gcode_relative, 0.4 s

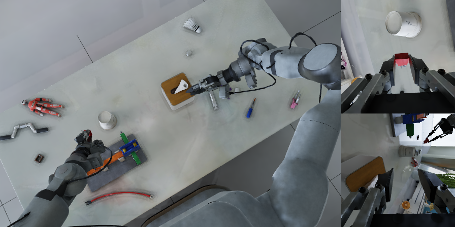R 440 -248 190, 18 87 -47, 11 45 88, 43. L 493 170 140, 58 -23 -78, -78 13 -62, 22. Camera 143 0 1365, 21 -12 -97, -48 -88 0

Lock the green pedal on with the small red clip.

T1 G91 G1 X0.0 Y0.0 Z0.0 A0.0 B0.0 C0.0 S43.0
T2 G91 G1 X-7.1 Y-17.6 Z8.7 A-7.0 B3.3 C13.9 S0.2
